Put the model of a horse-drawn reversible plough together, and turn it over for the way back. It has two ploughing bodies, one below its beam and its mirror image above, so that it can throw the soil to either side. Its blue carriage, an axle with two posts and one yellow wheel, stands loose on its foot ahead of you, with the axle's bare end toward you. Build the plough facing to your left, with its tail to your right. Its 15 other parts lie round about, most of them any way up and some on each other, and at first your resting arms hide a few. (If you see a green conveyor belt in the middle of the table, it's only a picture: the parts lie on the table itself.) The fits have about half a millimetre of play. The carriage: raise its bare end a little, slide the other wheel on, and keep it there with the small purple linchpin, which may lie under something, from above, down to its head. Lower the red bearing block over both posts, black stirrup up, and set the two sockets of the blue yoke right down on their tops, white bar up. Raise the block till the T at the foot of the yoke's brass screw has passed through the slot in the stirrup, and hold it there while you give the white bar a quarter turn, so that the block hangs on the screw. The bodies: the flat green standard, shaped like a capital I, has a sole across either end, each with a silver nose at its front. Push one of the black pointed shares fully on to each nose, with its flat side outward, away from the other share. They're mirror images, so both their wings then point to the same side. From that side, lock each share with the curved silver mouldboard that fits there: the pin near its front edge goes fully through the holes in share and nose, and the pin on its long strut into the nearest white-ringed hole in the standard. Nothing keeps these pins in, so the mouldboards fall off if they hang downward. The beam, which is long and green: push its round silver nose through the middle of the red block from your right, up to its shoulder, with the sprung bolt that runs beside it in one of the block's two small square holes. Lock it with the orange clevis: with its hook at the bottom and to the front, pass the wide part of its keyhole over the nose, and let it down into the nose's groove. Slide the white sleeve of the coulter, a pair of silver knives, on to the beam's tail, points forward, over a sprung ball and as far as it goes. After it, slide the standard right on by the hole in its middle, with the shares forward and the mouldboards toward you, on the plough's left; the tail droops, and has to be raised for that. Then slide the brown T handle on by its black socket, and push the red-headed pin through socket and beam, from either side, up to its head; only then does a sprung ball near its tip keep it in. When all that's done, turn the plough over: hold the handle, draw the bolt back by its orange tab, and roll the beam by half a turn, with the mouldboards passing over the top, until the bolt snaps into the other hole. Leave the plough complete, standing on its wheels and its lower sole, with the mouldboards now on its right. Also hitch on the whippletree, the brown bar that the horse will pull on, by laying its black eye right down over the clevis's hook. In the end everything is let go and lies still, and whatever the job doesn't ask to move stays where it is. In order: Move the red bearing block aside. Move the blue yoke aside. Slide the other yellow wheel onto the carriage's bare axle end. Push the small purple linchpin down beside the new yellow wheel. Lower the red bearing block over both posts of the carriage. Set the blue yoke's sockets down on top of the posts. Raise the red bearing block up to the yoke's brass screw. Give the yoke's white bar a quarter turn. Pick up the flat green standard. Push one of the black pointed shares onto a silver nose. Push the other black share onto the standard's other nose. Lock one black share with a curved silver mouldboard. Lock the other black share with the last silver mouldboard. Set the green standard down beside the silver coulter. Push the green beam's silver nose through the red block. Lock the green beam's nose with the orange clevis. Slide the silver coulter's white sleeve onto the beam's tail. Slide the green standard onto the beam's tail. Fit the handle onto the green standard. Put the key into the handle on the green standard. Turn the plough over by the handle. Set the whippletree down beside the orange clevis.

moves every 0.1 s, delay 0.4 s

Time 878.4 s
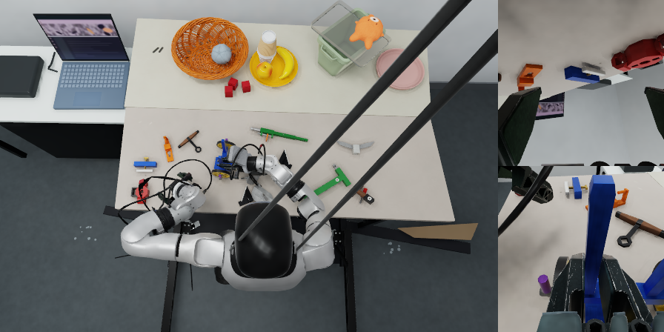C572 R475743331408536513514500599010e549730292 L433748313438570534440485421081e430700267

L457501501504473466500
L459501503506476464500
L473498504506485476500
L486496502504493489500
